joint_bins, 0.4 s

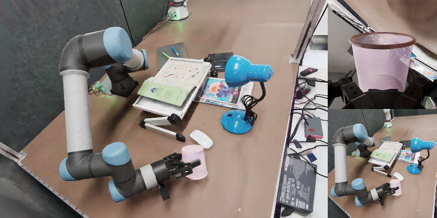R joints -238 -39 72 -57 -22 -13, 630 -329 108, 60 78 -16, -70 42 -57, 81. Camera 796 -599 729, -45 52 -72, 86 47 -20

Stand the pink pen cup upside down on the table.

128 132 127 130 129 193 123
